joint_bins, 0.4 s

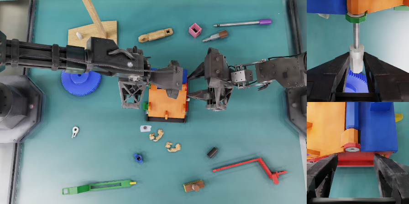R joints -11 5 55 -22 -18 15, 57 -81 55, 4 76 -65, 100 -5 0, 43. L joints 5 20 13 10 69 4, 62 93 70, 12 19 -97, -99 6 -11, 13. Camera -156 -7 792, 22 4 -97, 0 -100 -5

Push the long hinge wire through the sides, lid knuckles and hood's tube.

128 128 128 128 128 128 152 128 130 125 128 128 128 0
